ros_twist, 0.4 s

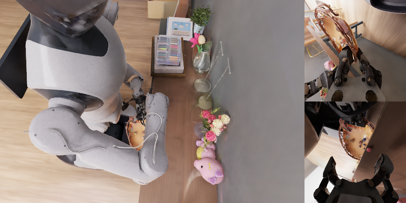R 187 -14 50, -29 -6 -95, 93 20 -30, 121. L 153 46 -67, 16 -69 -71, 0 72 -70, 8. Camera 270 -334 972, -5 44 -90, 99 11 0

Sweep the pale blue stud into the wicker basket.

right_twist: {linear: {x: -0.002, y: -0.001, z: -0.003}, angular: {x: 0.00, y: 0.00, z: -0.01}}
right_gripper: {position: 0.121}
left_twist: {linear: {x: 0.000, y: 0.000, z: 0.000}, angular: {x: 0.00, y: 0.00, z: 0.00}}
left_gripper: {position: 0.000}
